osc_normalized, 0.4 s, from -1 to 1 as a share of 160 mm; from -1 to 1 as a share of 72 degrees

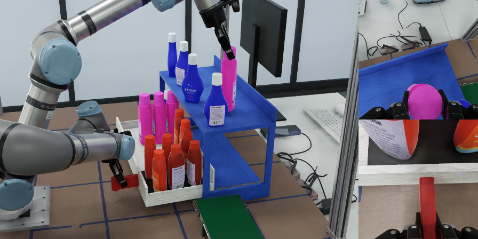R 387 357 66, 31 2 -95, 6 -100 0, 18. L 765 377 503, 41 -10 -91, -23 -97 0, 42. Camera 269 -1102 1005, 19 88 -43, 98 -21 0

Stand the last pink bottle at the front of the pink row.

[0.000, 0.000, 0.000, 0.000, 0.000, 0.000, 1.00, -0.578, 0.201, 0.002, 0.003, 0.003, -0.337, 0.97]
